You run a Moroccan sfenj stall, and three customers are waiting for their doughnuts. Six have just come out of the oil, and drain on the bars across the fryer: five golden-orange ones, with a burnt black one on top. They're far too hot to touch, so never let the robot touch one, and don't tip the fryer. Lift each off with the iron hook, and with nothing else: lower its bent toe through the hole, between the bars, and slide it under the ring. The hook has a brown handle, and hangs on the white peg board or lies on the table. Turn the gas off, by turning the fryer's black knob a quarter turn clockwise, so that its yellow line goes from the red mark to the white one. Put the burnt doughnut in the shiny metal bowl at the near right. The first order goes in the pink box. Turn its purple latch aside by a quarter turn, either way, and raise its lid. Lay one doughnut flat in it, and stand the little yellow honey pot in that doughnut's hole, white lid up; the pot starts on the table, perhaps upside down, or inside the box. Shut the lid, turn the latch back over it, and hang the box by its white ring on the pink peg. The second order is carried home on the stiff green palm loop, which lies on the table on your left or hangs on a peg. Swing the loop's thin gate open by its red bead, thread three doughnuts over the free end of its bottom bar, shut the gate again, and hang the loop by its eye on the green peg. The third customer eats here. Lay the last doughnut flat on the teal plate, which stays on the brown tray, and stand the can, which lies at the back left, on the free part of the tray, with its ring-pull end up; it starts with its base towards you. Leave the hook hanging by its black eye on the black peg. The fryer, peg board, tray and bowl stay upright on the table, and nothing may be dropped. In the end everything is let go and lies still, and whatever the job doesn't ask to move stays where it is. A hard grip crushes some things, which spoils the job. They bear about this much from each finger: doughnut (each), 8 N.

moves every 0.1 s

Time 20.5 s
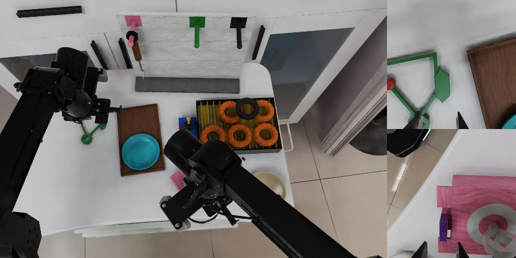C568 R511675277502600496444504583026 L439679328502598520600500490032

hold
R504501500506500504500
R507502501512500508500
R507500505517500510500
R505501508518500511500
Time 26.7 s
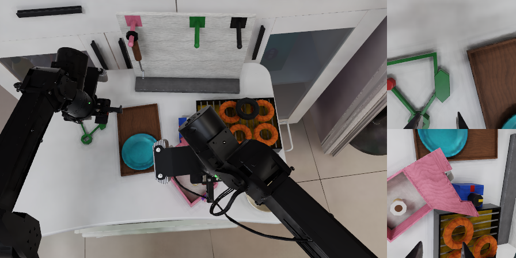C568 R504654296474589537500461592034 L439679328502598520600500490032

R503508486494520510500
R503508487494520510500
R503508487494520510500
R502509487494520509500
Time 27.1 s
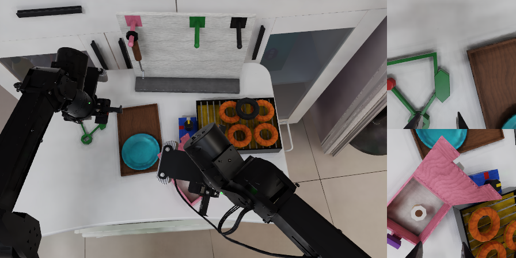C568 R506658290473589537527470592034 L439679328502598520600500490032

R503510488494521509500
R502511489494521509500
R502512490494521509500
R502513491494520510500
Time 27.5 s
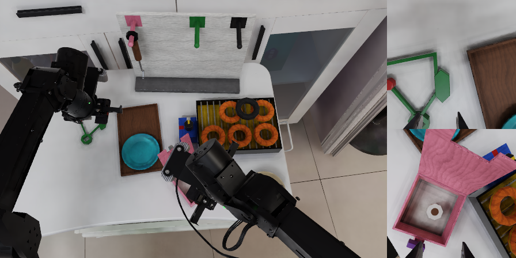C568 R507662286474589537553481583034 L439679328502598520600500490032

R502514492494520510500
R500514495494520509500
R499513496494518509500
R499509497496513506500
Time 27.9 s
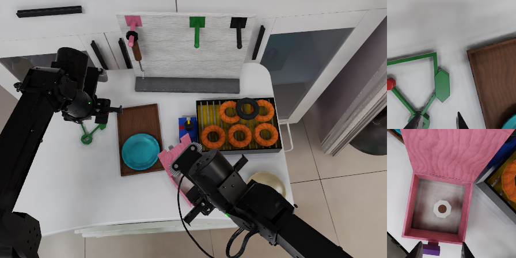C568 R508668283474589536572493569034 L439679328502598520600500490032

R498507499498509504500
R497507500499506504500
R498508501499506503500
R498507502498505502500
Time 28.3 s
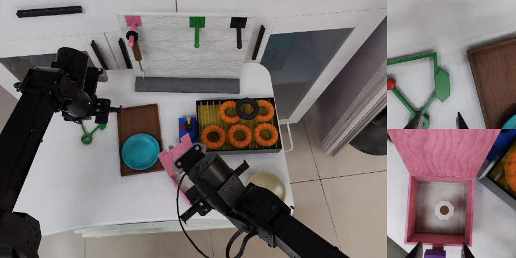C568 R507670283473589537577497563034 L439679328502598520600500490032

R498507502498505502500
R498510501498505502500
R499508501499503502500
R499505500
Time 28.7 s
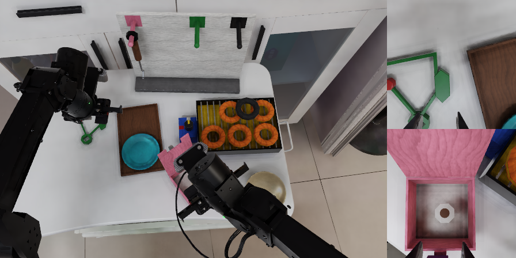C568 R507672284473589537581501558034 L439679328502598520600500490032

R499503500
R499502500
R500502500
R500503499
R499502499
hold
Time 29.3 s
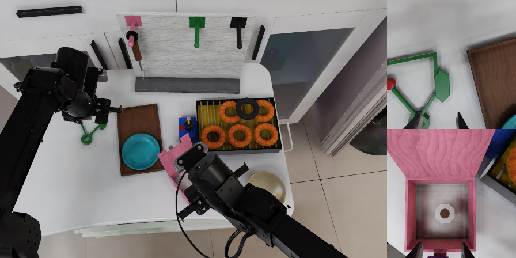C568 R507673284472589537581501558034 L439679328502598520600500490032

hold
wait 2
R497510504
R495518508
R496516506
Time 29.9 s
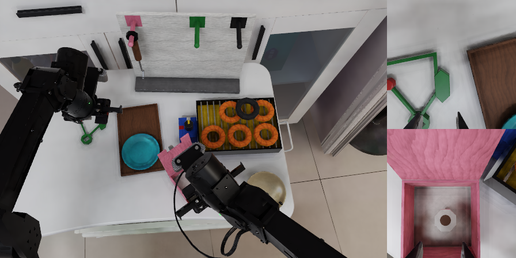C568 R505677285473589536581501558034 L439679328502598520600500490032

R496512506
R496510506
R496512505
R497510504
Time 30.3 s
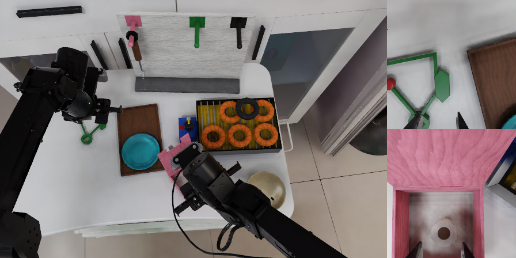C568 R504681287473589537581501558034 L439679328502598520600500490032

R498506504
R498506503
R498506503
R498507503
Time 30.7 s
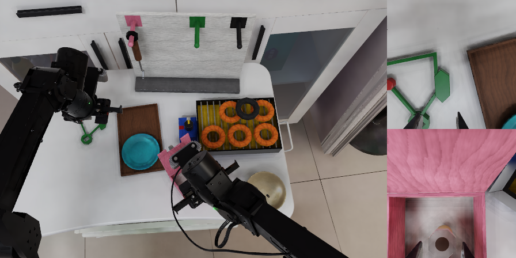C568 R503683288472589537582501558034 L439679328502598520600500490032

R499506502
R499504501
R500503501
R500502501500500499493
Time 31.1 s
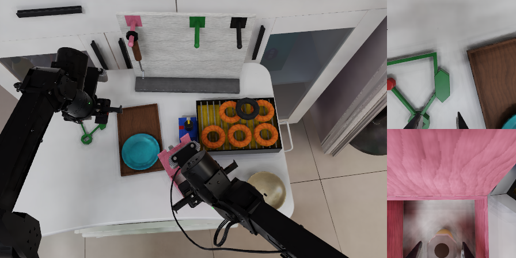C568 R503685289472589537582501558033 L439679328502598520600500490032

R500501500500500499493
R501500500500500499486
R501499501500500499486
R500499501500500499486
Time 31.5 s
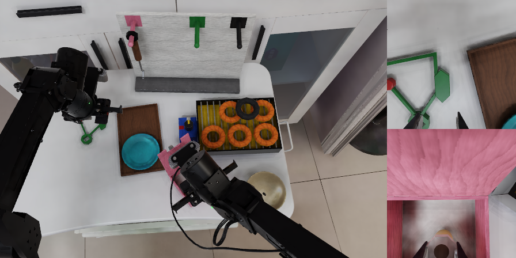C568 R503685289473589536582501558024 L439679328502598520600500490032

R501500500500500500493
R501500500500500500493
R501500500500500500493
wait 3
R500486500
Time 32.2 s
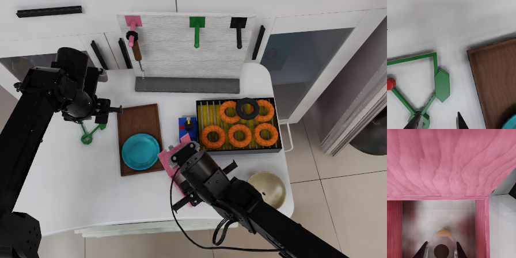C568 R503685289473589536582501558024 L439679328502598520600500490032

R500473500
R500464500
R501465499
R491464493500497499490
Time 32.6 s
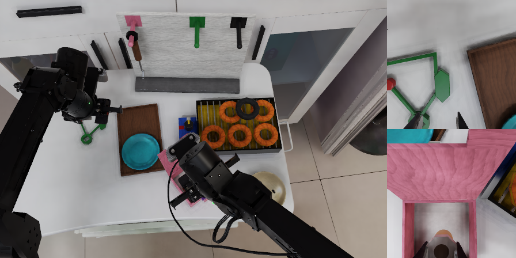C568 R502672289472589537581501558024 L439679328502598520600500490032

R480461488500495499490
R469478484499494499490
R468500483498495498490
R467512484498496498490
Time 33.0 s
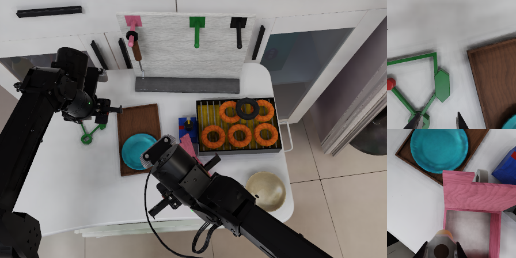C568 R491665284470589535576500565024 L439679328502598520600500490032

R479506491
R481509493500498501490
R477516493500498501490
R470521490500496501490
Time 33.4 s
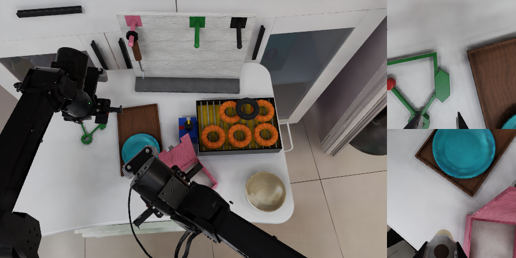C568 R484668281469589533574500567024 L439679328502598520600500490032

R479514492
R489514498
R494517501500500501490
R495521501
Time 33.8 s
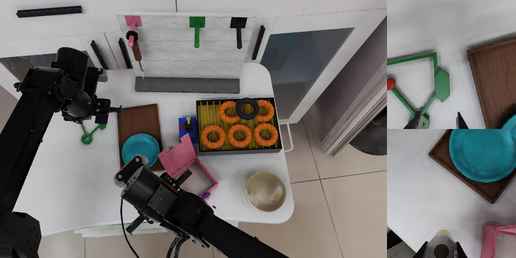C568 R478676278468589532571501570024 L439679328502598520600500490032

R495519500500499500490
R495515500
R495512499
R496510499500498501490
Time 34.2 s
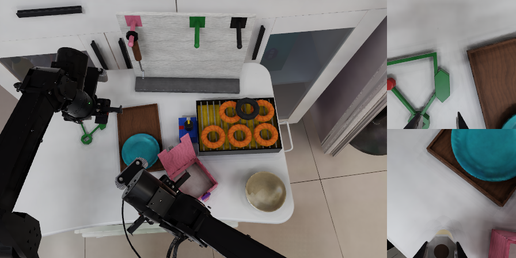C568 R478681279468589532571501570024 L439679328502598520600500490032

R497508499
R497508499
R497509500
R498510500
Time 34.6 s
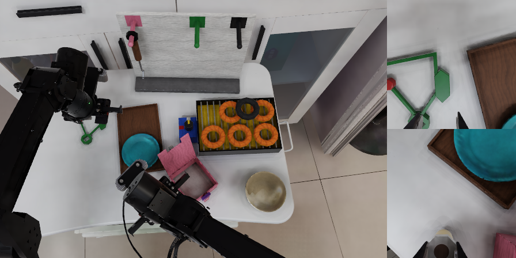C568 R477684278467589532570501571024 L439679328502598520600500490032

R498507499
R498504499
R498502499
R499502499
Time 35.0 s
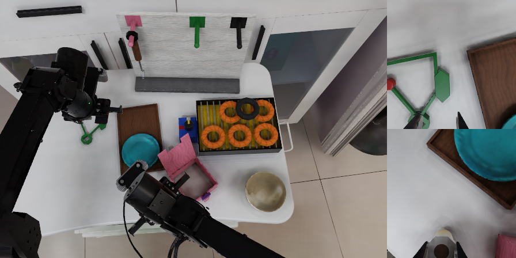C568 R477685278467589532570501571024 L439679328502598520600500490032

R499502499
R498502499
hold
hold
hold
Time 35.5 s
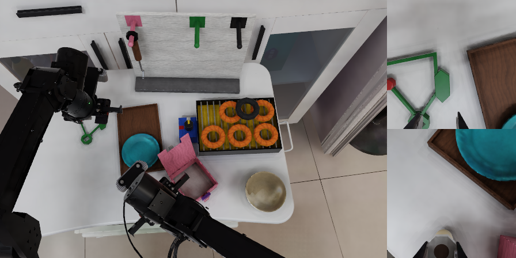C568 R477685278467589531570501571024 L439679328502598520600500490032

hold
R500500500500500500514
R500500500500500500514
R500500500500500500510
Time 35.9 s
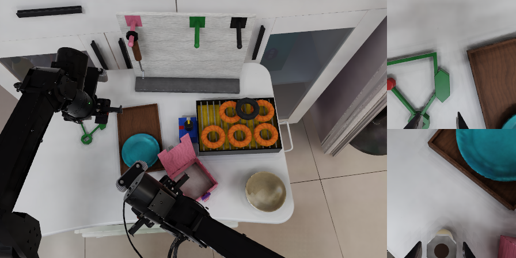C568 R477685278467589531570501571035 L439679328502598520600500490032

hold
hold
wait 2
R500493500
R500486500
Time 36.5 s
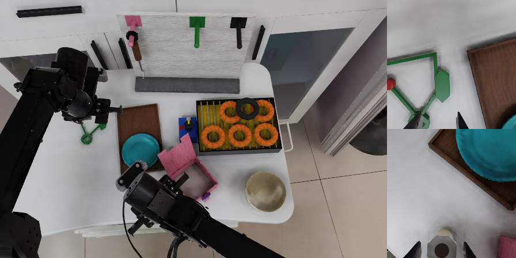C568 R477685278467589531570501571036 L439679328502598520600500490032

R501475499
R502468498
R503476498
R503489499
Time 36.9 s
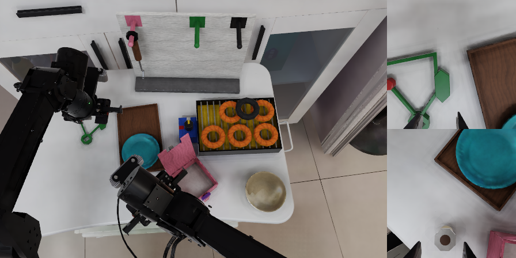C568 R476676278466589531570501571036 L439679328502598520600500490032

R503499499
R502499499
R502499499
R502498500
R501498500
